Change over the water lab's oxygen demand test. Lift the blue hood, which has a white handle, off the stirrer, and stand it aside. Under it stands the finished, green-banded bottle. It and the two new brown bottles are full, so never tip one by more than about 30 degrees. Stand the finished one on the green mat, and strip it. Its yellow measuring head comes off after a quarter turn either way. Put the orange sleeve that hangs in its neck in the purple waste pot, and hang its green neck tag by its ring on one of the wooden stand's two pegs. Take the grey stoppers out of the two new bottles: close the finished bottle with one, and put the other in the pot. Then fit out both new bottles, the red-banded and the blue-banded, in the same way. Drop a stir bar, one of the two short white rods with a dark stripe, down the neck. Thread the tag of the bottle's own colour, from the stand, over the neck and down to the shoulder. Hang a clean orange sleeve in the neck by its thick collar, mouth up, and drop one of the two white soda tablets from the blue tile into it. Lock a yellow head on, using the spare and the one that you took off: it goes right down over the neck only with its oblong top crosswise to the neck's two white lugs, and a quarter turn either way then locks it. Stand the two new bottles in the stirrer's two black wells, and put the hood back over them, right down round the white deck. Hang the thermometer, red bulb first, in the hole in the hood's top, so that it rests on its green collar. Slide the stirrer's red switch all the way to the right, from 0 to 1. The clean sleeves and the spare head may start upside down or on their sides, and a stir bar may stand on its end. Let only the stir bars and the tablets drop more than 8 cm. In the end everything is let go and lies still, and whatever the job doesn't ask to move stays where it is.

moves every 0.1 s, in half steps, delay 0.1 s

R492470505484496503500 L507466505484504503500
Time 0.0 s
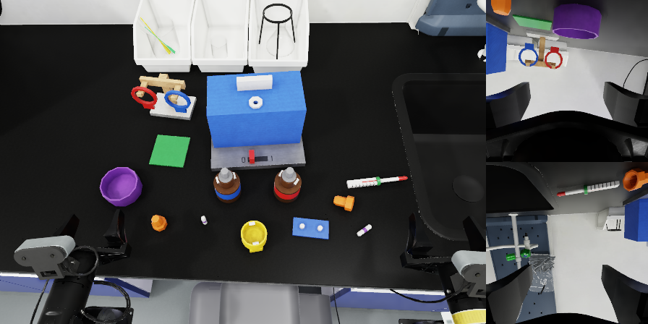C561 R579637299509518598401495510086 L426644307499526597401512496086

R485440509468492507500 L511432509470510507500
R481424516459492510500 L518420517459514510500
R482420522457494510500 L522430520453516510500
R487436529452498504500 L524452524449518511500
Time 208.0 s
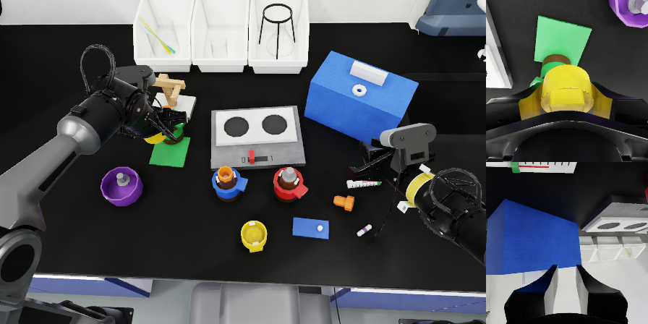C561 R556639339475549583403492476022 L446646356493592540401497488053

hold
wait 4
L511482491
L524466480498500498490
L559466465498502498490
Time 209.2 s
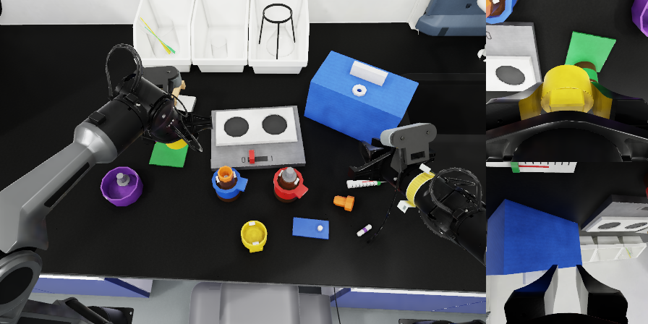C561 R556639339475549583403492476022 L463641347496592538400499494053

L591512440498502502490
L567516444496500502490
L552520449
L539528462498498502490
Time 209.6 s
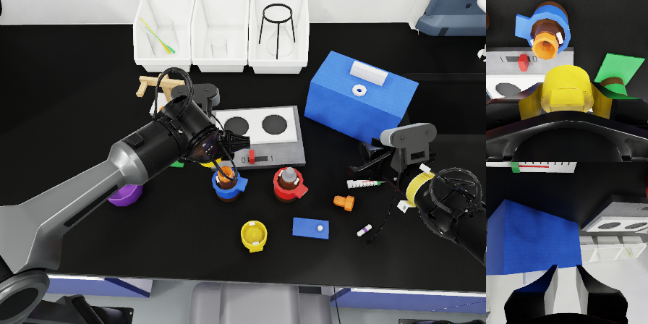C561 R556639339475549583403492476022 L480641337500593538400501497053

L532534473500500502490
L517542484500500502490
L509544493
L500536500
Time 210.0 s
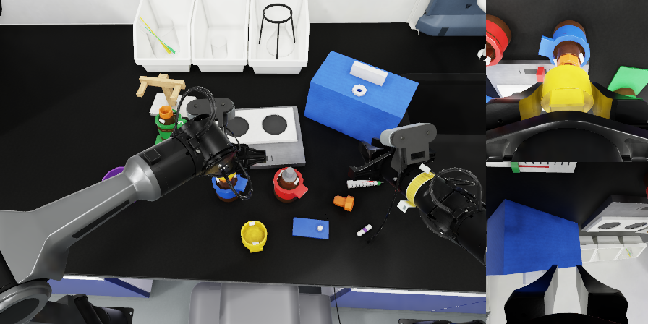C561 R556639339475549583403492476022 L486644331502593538400503498053

L494526505
L492518505
L490516505
L490516505
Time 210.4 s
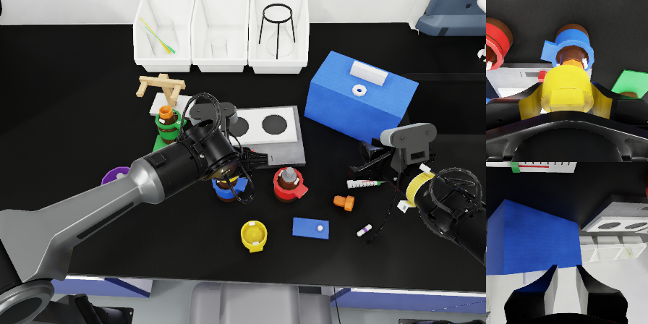C561 R556639339475549583403492476022 L487646331502593538400504498053

L490516505
L490516505
L490516505
L490516505
L492514503
L494510501
L496504500
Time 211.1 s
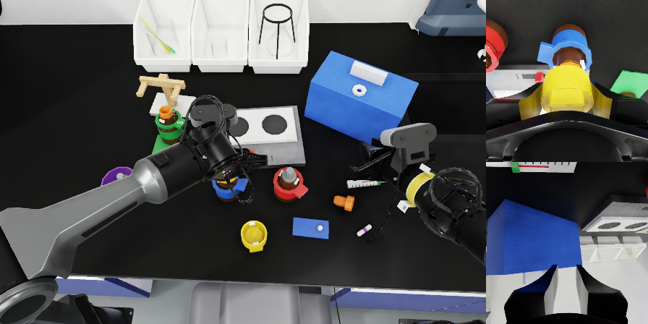C561 R556639339475549583403492476022 L486647331500593538400501497053

hold
hold
L496512504500498498490
L495524507
L497532506500500498490
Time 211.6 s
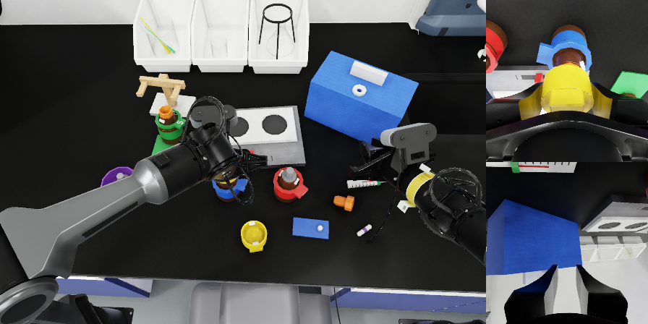C561 R556639339475549583403492476022 L486648331501593538400502497053

L496534504
L496526502
L498522500
L498518500
